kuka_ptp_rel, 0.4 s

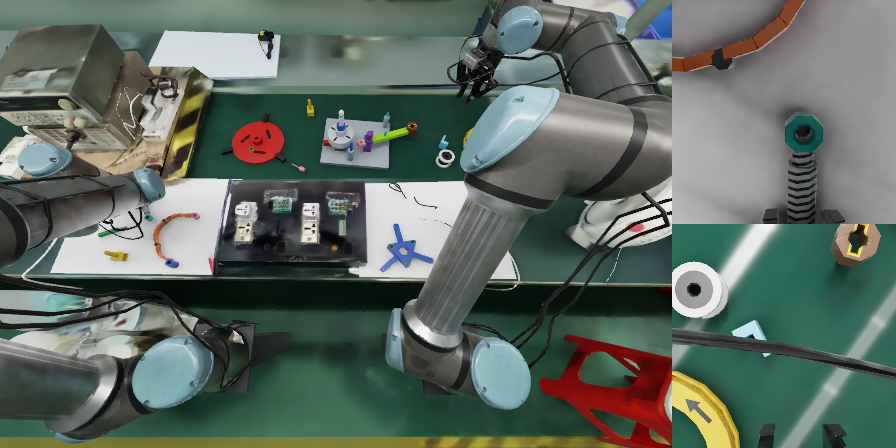R joints 73 -49 59 -99 -90 37, 769 -411 153, 0 0 -100, 81 58 0, 30. L joints 112 -72 122 -152 -88 -10, 444 633 23, 18 10 -98, -52 85 -1, 27. Camera 76 1 753, 38 0 -93, 1 -100 0

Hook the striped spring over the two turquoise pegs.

R: GRIP(29.4)
L: PTP_REL {A1 -0.02, A2 0.57, A3 -0.07, A4 -0.49, A5 0.00, A6 -0.02}
L: GRIP(27.8)
